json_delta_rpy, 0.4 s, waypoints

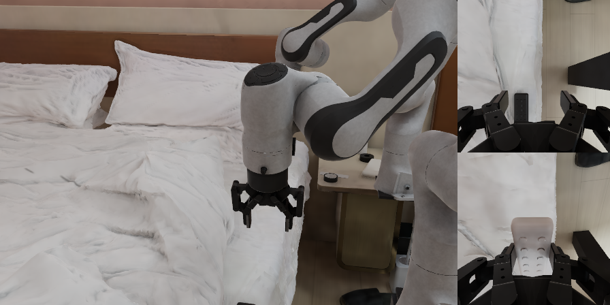R 389 -278 251, 3 35 -94, -99 11 1, 41. L 341 392 270, 0 -27 -96, -100 -1 0, 68. Camera 238 1247 734, 20 -92 -34, -98 -21 0

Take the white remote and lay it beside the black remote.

{"right": {"position": {"x": -10.1, "y": 88.4, "z": 14.2}, "rotation": {"roll": 0.0, "pitch": -0.6, "yaw": 6.3}, "grip": 0.01}, "left": {"rotation": {"roll": 0.0, "pitch": 0.0, "yaw": 0.1}}}
